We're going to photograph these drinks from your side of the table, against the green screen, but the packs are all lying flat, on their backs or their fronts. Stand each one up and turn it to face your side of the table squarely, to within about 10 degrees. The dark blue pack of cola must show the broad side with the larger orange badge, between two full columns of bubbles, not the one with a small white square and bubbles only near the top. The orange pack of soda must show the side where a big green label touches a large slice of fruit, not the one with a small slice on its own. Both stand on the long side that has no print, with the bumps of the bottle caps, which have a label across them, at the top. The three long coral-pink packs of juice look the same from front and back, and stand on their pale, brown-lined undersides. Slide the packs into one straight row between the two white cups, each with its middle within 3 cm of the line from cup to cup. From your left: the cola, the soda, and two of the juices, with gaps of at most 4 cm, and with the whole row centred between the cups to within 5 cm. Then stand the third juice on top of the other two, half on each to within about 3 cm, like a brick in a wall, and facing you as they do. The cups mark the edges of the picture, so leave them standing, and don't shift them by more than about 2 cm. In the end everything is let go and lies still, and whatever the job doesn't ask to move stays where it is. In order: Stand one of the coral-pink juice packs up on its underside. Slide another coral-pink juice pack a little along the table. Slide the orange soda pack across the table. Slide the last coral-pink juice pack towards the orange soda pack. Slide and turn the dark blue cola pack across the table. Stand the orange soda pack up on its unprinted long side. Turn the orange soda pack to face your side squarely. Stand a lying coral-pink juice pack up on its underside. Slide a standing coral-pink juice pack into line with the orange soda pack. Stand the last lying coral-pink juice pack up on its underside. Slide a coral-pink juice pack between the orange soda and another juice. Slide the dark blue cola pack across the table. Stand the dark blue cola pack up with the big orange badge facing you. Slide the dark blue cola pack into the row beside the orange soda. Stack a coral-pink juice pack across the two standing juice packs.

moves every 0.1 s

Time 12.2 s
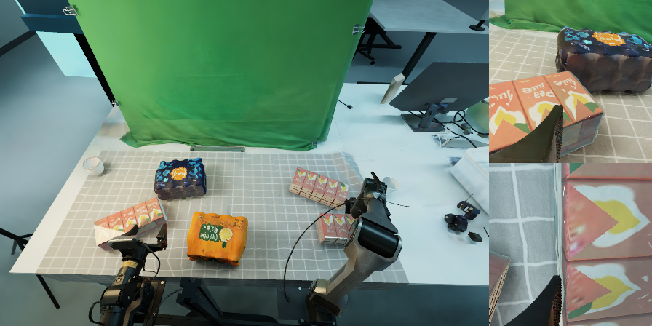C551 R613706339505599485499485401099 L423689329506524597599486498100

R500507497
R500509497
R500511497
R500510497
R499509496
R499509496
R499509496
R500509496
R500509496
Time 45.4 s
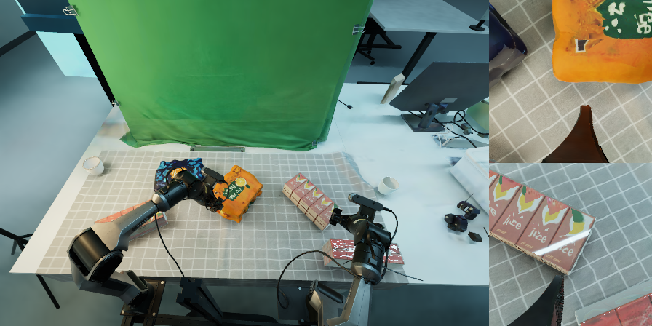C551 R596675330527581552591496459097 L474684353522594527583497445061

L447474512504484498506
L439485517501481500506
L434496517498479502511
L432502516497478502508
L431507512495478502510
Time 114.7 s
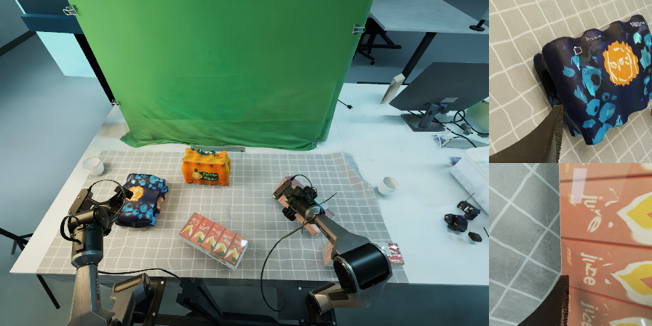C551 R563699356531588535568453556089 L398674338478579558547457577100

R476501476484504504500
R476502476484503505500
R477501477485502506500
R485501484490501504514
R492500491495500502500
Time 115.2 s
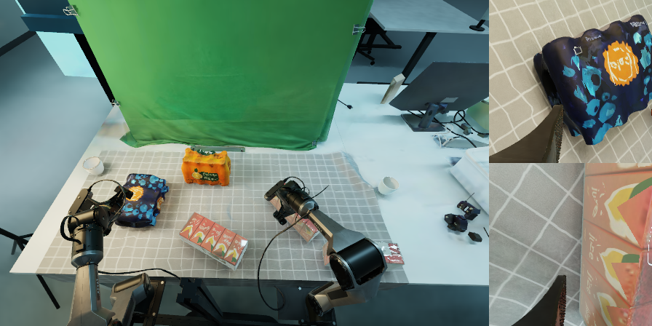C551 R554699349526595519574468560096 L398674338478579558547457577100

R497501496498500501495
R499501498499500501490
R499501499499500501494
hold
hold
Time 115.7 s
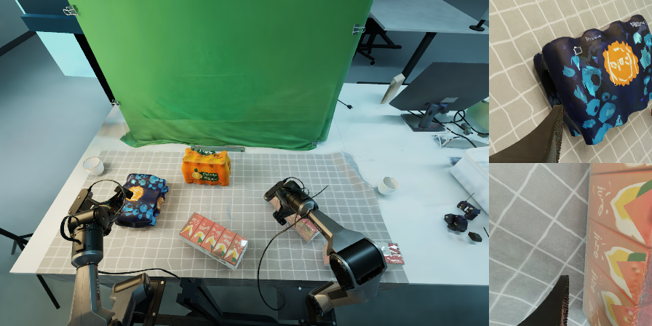C551 R553699349525595518574469560089 L398674338478579558547457577100

hold
hold
hold
R500491500496500504506
R500482499493500509506
R507473505494500513508
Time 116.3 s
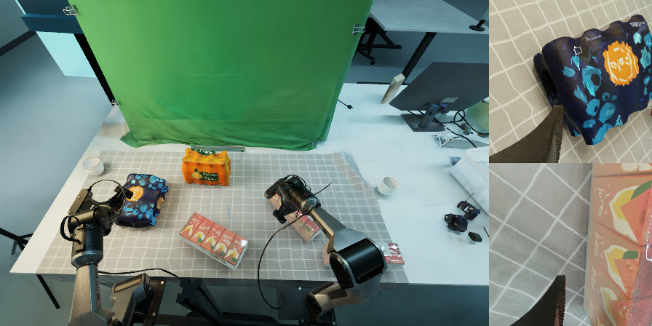C551 R553696349520597513575476562095 L398674338478579558547457577100

R513468510497499516505
R520482517496499516500
R524497522494499515500
R517504515494500509500
R508506507496500505500
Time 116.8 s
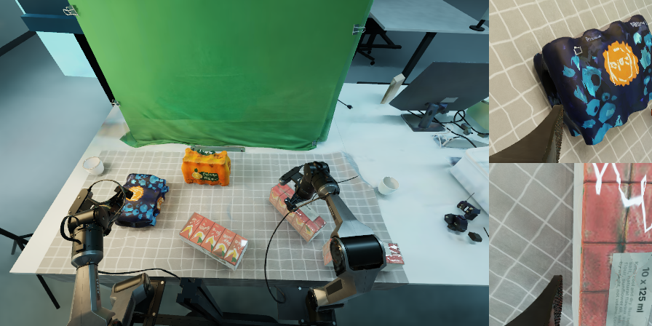C551 R560692356501600506578495563099 L398674338478579558547457577100

R502502501
hold
R502499500
R502499500
hold
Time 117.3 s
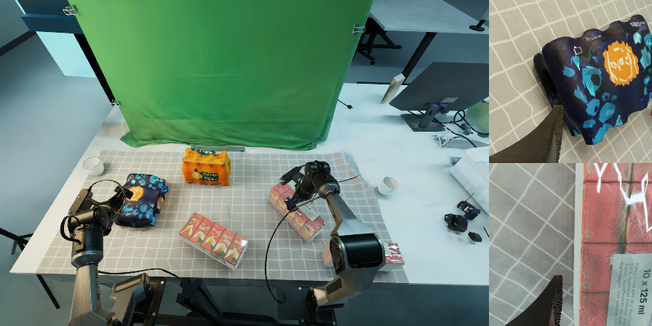C551 R560692356500600506578496563099 L398674338478579558547457577100

hold
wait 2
R501512500497500499500
R501524500493500499500
R500522500493500499500
R500524499495500499500
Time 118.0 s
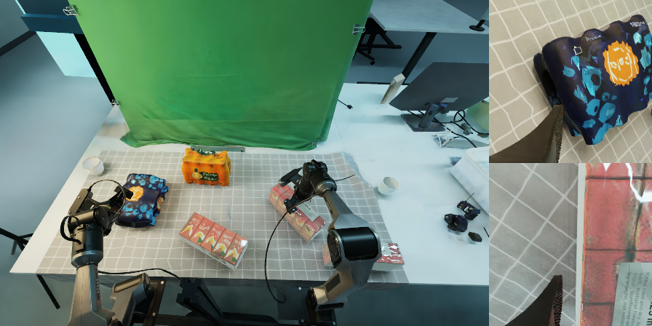C551 R561697356501600500578500563099 L398674338478579558547457577100

R500524499
R500520500
R500519501
R500517501499500500500
R500517500
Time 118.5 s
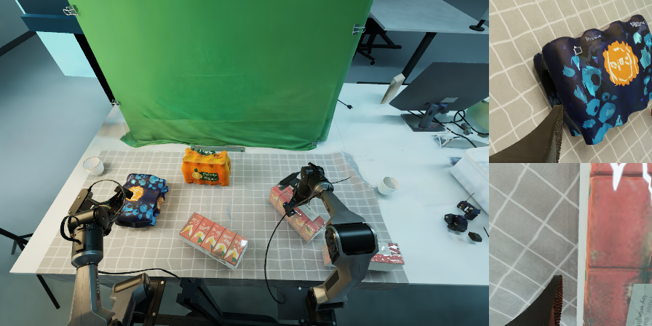C551 R561703356501600498578501562099 L398674338478579558547457577100

R500514500
R500513500
R500512500
R500513500
R500513500
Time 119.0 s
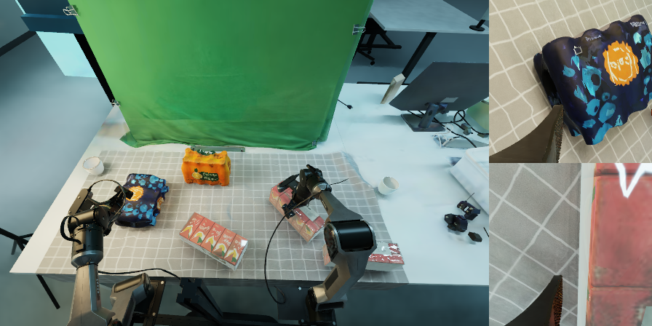C551 R561707356501600497578501562099 L398674338478579558547457577100

R500511500
R500508499
R500505499
R500504499500500500460
R500504499500500500460
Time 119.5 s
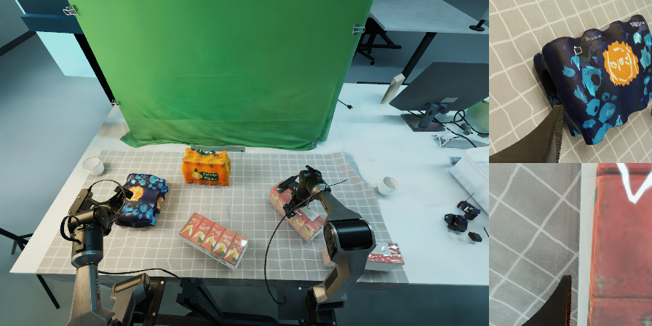C551 R561709356501600497578501562086 L398674338478579558547457577100

R500504499500500500460
R499503499500500500460
R499503499500500500460
R499503499500500500460
R499503499
R500503499
R500503499
R499502499
R499502499
R499503499
R499503499
R500502499
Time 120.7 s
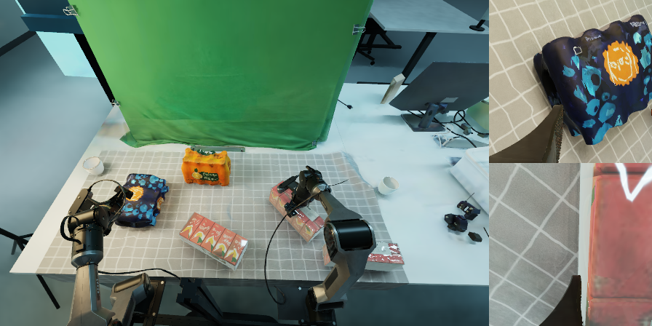C551 R561709356501600498578501562072 L398674338478579558547457577100

R500502499
R499502499
R499503499
R500503499
R500502499
R500491500
R501479501501499500490
R511474511502494499490
R520470522503490499490
R522469524504490499490
R525469529507486499490
R527469534510482499490
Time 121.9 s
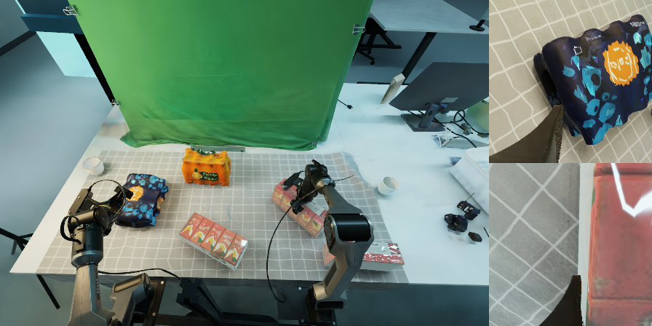C551 R567708360500600495569504572072 L398674338478579558547457577100

R528469536511477499490
R528468537512475498490
R528467536512474497490
R527467535511474497490
R526466534511476497490
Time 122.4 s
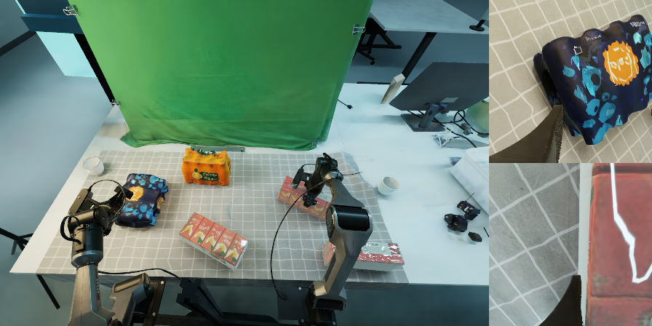C551 R577709370500600499545501589072 L398674338478579558547457577100

R525466532512478496490
R524466531512481496490
R523466530512482496490
R524466530512483496490
R524467530512484496490
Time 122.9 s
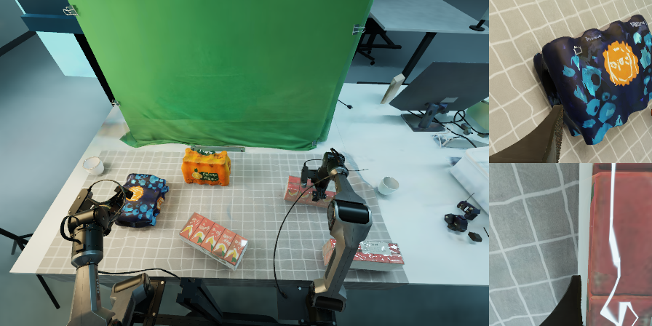C551 R586709378500600502517498598072 L398674338478579558547457577100

R524468529512488496490
R522469528512491497490
R521470527512493497490
R522470527512494497490
R518471523511496497490
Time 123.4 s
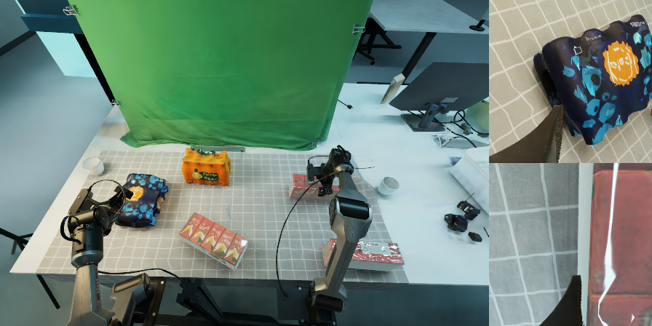C551 R592708384499600506506494600072 L398674338478579558547457577100

R513471519510498497490
R510471515510499497490
R508471514510500497490
R508477514509500498490
R508483514508499498490
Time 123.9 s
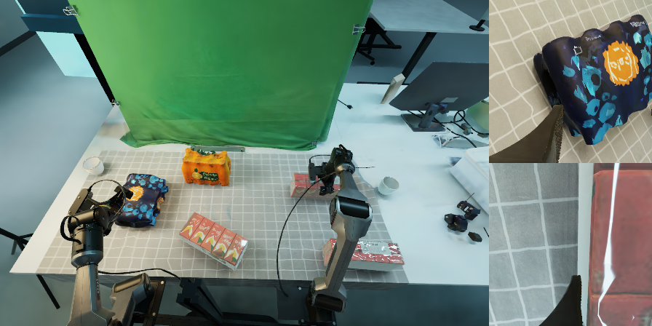C551 R593708385499600507505493600072 L398674338478579558547457577100

R507489514506500498490
R506494514505500498490
R505498513505500498490
R505501513505500498490
R505501513505500498490
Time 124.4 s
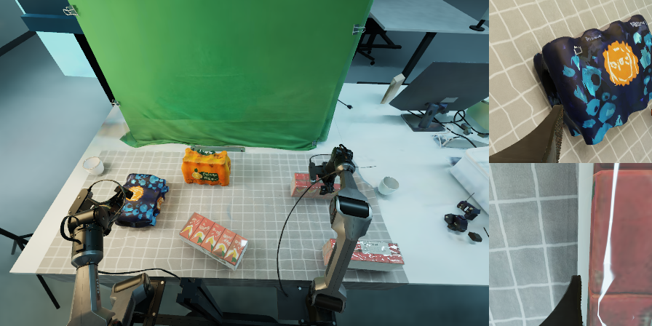C551 R593708386499600506505494600072 L398674338478579558547457577100

R505501516505500498523
R505502519505500498523
R505502519505500498519
R503500512501500499508
R503497514502500499506
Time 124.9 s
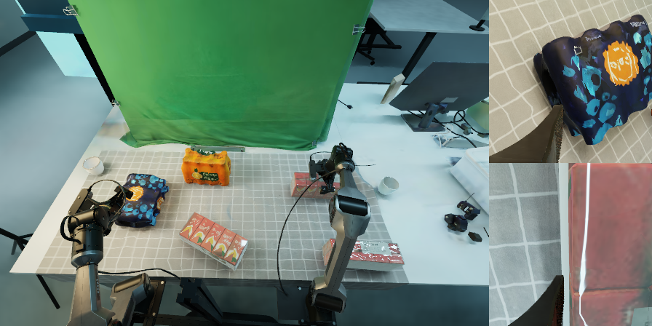C551 R594708390500600510504490599098 L398674338478579558547457577100

R502498512
R502498509
R502499507
R502499507
R502499507
R502499507
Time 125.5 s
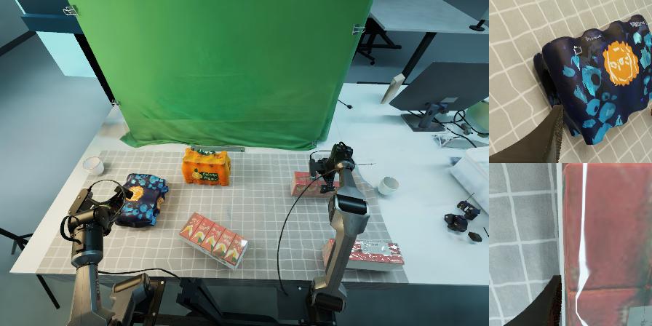C551 R595708391500599510504490599100 L398674338478579558547457577100

R501499506
R501499504
R500499503
R500499503
R500500502
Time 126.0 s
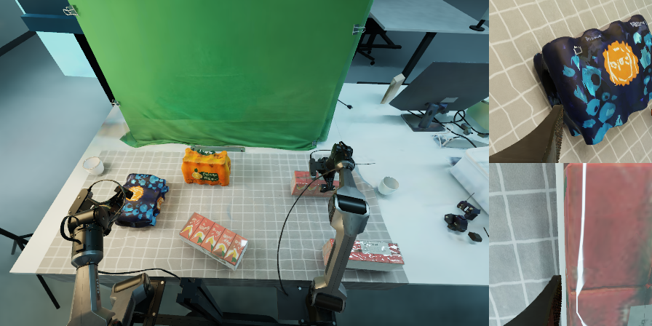C551 R595708393500599511504489599100 L398674338478579558547457577100

hold
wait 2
R499484499503500499500
R499469497506500499500
R499452496510500498500
R499439495513500498500
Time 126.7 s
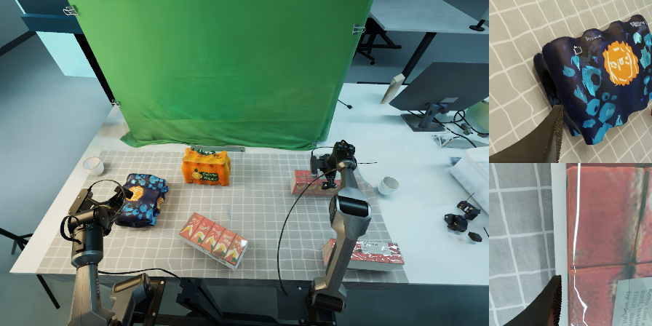C551 R595702394502599517504483598100 L398674338478579558547457577100

R477449495509502500500
R456466495505503502500
R437484492500505504500
R427497488495505506500
R428505481493506506500
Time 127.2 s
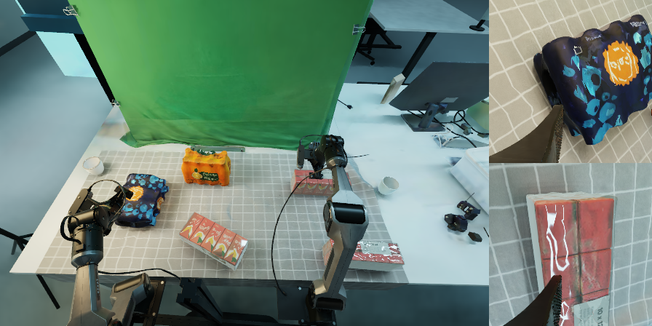C551 R579686397502595532507468594100 L398674338478579558547457577100

R431507477492506505500
R433507473492506504500
R435506471492506504500
R436506467492507504500
R437507464492507503500
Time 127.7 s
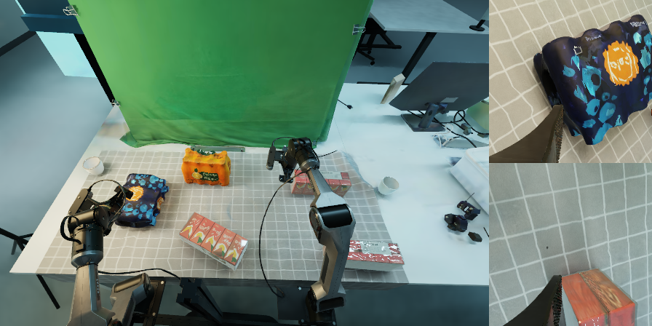C551 R549688393497596529516471595100 L398674338478579558547457577100

R439507461492507503500
R441508458492506502500
R445508455492507501500
R447508453492507501500
R450508449492507500500
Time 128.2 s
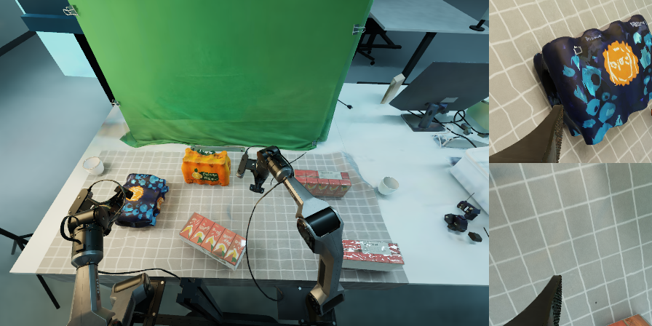C551 R518690379494596526524476594100 L398674338478579558547457577100

R452508447492507500500
R456509444492507499500
R459509442493507499500
R463510439493507498500
R465510438493507498500
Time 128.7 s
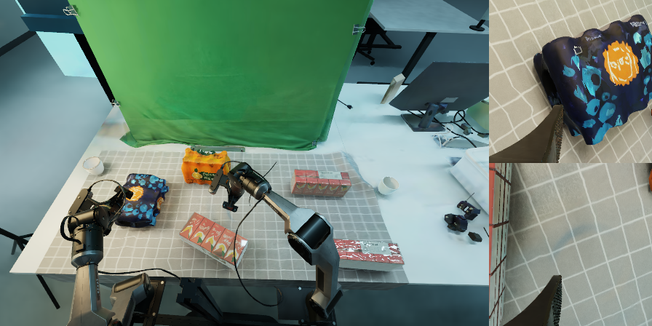C551 R497692362492597523531481593100 L398674338478579558547457577100

R469510437494507497500
R472510436494508497500
R477510434495508497500
R481511433495508496500
R485514432495507495500
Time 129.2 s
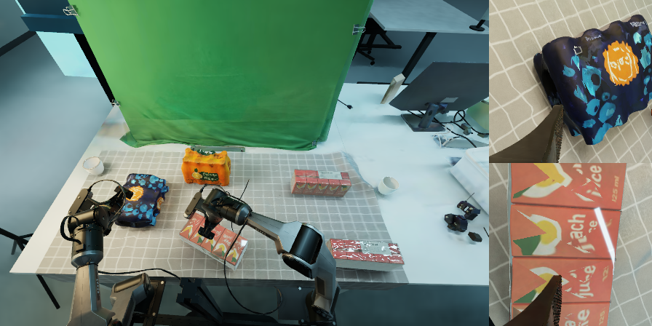C551 R478695335491598519539486591100 L398674338478579558547457577100

R489516432495507494500
R499513453496506493500
R508509476498504493500
R515508493499503493500
R517508499499502492500
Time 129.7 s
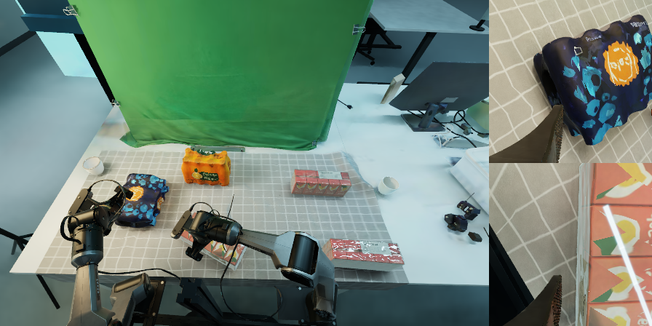C551 R472697321491598518542487590100 L398674338478579558547457577100

R517507498498502493500
R516506498498502493500
R514505498498502493500
R511503499499501495500
R507502500
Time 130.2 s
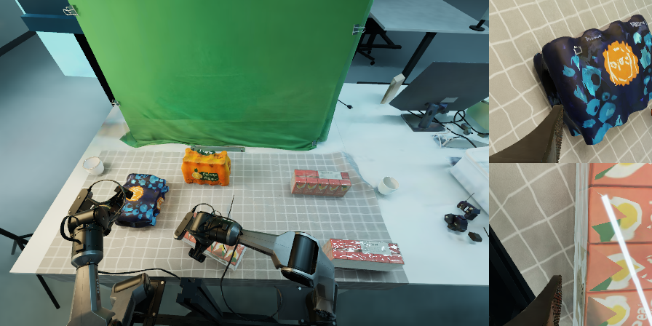C551 R475698320496599517543486589100 L398674338478579558547457577100

R503501501
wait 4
R500509501499500498500
R500519502498501496500
R500523503497501495500
R500522503497501495500
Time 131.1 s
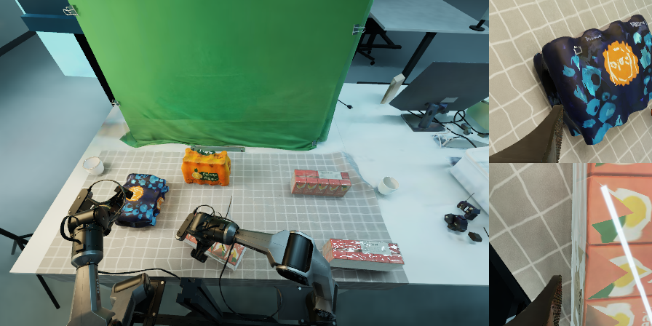C551 R477703321502599515543486589100 L398674338478579558547457577100

R501513506498500497500
R502506509
R503501512
R503501512
R502501508
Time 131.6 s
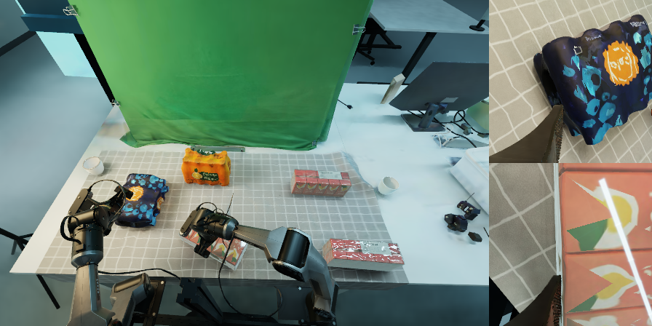C551 R479706325505599514543485589100 L398674338478579558547457577100

R499504503
R499507502
R499508502
R499510502
R499512502
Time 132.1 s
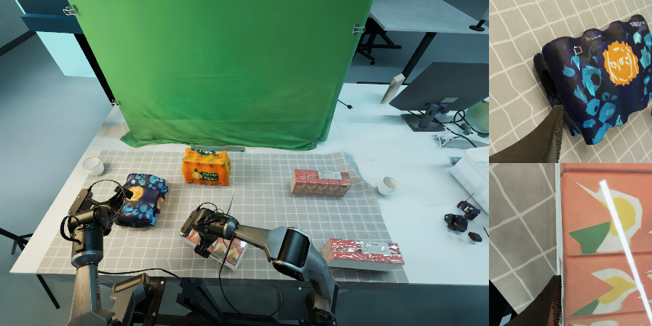C551 R479707325504599513543486589100 L398674338478579558547457577100

R499512502
R499512502
R499512501
R499511501
R499511501
R499511501
R499511501
R499511501
R499511501
R499510501
R499511501
R499511501
R499510501
R499511501
R499512501
R499513501
R499512501
R499512501
R499512501
R499512501
R499512501
R499512501
R499512501
R499512501
R499512501
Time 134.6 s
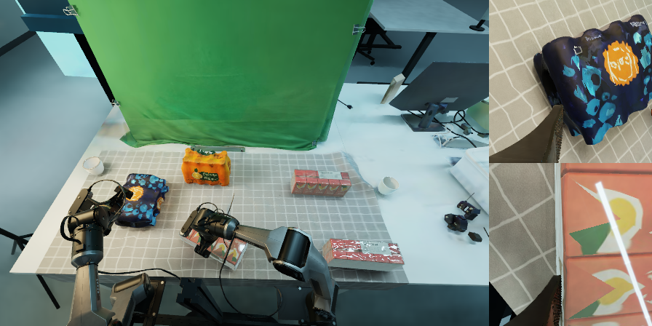C551 R479707325504599514543486589100 L398674338478579558547457577100

R499512501
R499512501
R499512501
R499512501
R501512504500500500495
R502513506500500500495
R503513508500500500494
R504513511
R505511512497501502495
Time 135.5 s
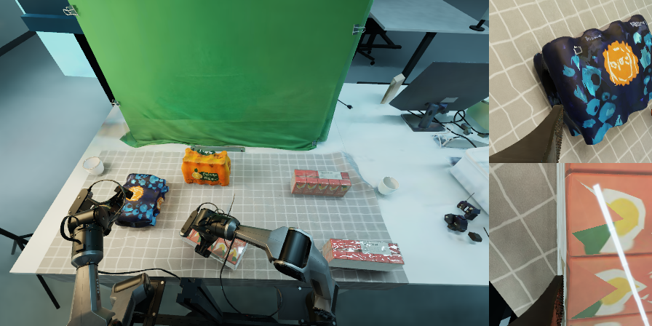C551 R479707325502599514542486590097 L398674338478579558547457577100

R506510513494501504500
R507508515492501506505
R507508515491501507500
R507507514490501508504
R508507513489502509500
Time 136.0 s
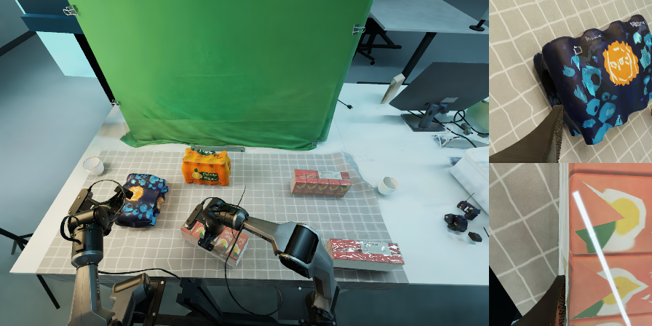C551 R479706328493600505542498591094 L398674338478579558547457577100

R508506513488502510500
R508505513488502510500
R508505512487502510500
R508505512487502510500
R508504512486503511500
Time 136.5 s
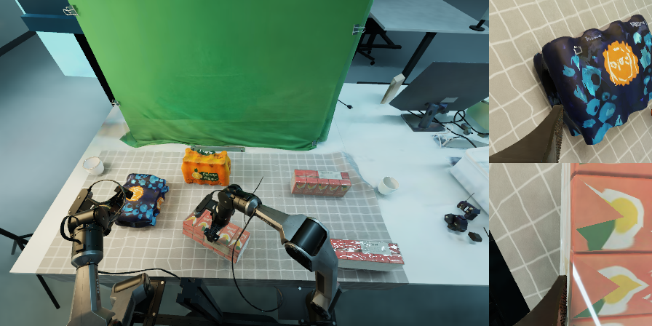C551 R481704332476597490542519589092 L398674338478579558547457577100

R508503512485503511500
R509503512484503512500
R509502513483503513500
R510501515485503511500
R511499516487503510500
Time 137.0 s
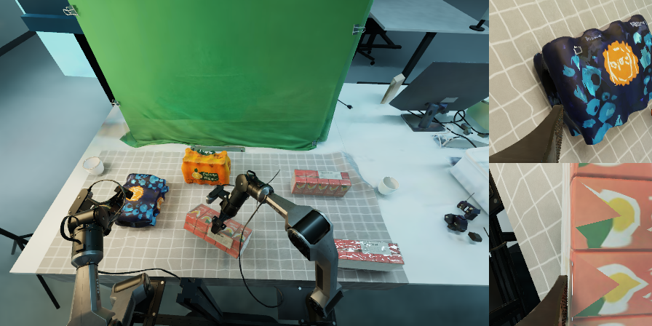C551 R484702337457586472539546580091 L398674338478579558547457577100

R512496519496502504500
R513492523505501498500
R514490528512500495500
R516490532514500494500
R518490536515501494500
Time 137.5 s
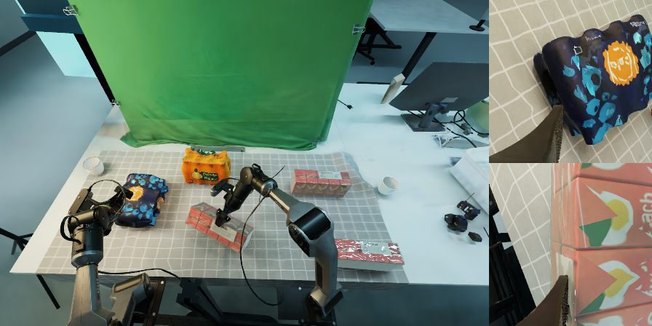C551 R488699344458587475540542582090 L398674338478579558547457577100

R519491538516501493500
R519493537516501492500
R518495535515500491500
R511497522510500494500
R503496511505500498500
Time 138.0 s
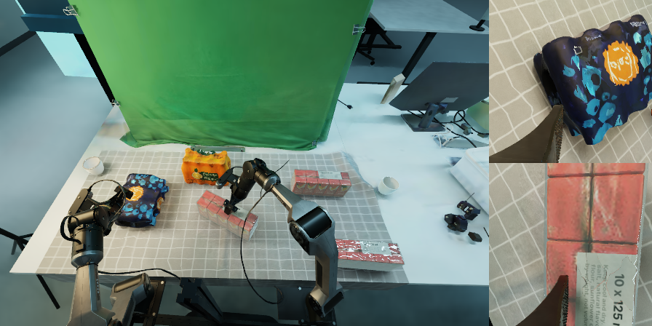C551 R495698356468594491543523587090 L398674338478579558547457577100

R498495504
R496494502
R496494502
R497494502
R497495501
